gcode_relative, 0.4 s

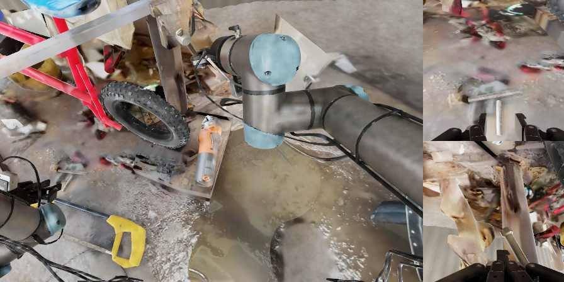R 597 26 403, 71 41 -57, -50 87 0, 0. L 352 532 70, 61 -18 -77, -29 -96 0, 40. Camera 79 -2 850, 50 1 -87, 1 -100 -1

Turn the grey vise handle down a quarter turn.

T1 G91 G1 X-10.6 Y13.6 Z-7.4 A0.0 B0.0 C0.0 S0.5
T2 G91 G1 X0.0 Y0.0 Z0.0 A0.0 B0.0 C0.0 S39.6
